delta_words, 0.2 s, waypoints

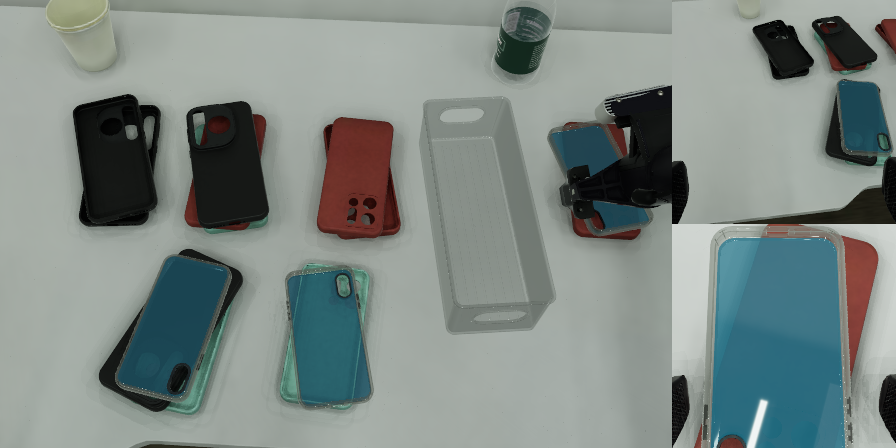R 311 662 436, -9 88 46, 98 -1 21, 100. L -319 461 103, 14 55 82, 99 -2 -15, 100. Camera 691, 0 86 50, 100 0 0

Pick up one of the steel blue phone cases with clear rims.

R right 0 close 4
